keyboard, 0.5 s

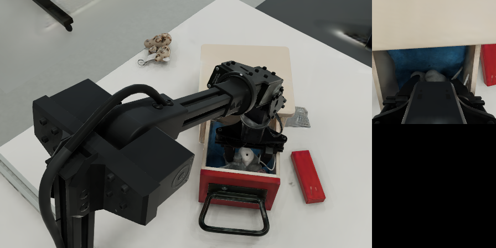R 92 526 331, -1 100 1, 99 1 -15, 42. Camera 597, 0 80 59, 100 0 0

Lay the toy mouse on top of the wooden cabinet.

> a1 r19 w1 x7
